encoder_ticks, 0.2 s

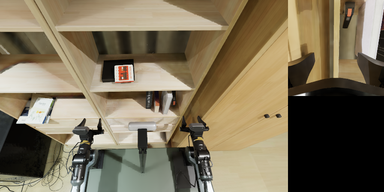R joints -1 0 1 -2 13 1, 184 -302 165, 99 -2 -15, 2 100 -1, 86. L joints 0 -1 1 -3 13 5, 184 294 162, 99 -2 -14, 2 100 3, 86. Camera -155 0 917, 56 -2 -83, -3 -100 1
2040,2051,2060,2029,2196,2059,86,2047,2038,2065,2009,2191,2102,86

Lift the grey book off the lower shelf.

2064,2062,2040,2031,2218,2064,64,2047,2038,2065,2009,2191,2102,86
